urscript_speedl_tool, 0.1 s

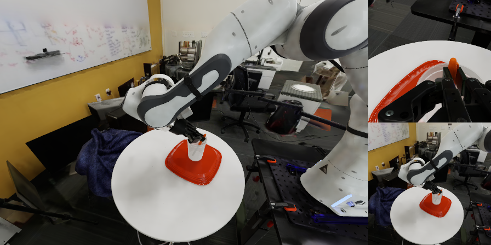R 92 396 459, 80 59 15, 18 0 -98, 12. Camera 539, 2 57 82, 100 -3 0

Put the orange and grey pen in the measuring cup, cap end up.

speedl(in_tool([-0.008, -0.006, -0.004, 0.03, 0.01, 0.03]), a=5)
rq_move(245)
